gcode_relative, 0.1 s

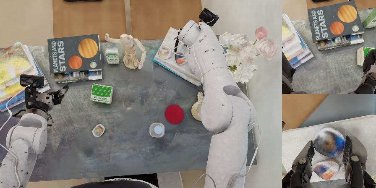R 612 -338 113, 25 -23 -94, -67 -75 0, 52. L 461 244 234, 82 -12 -56, -16 -99 -3, 120. Camera 252 -68 1183, 15 -2 -99, -8 -100 1

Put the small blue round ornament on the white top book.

T1 G91 G1 X-0.5 Y-0.5 Z-3.0 A0.0 B0.0 C0.0 S47.3
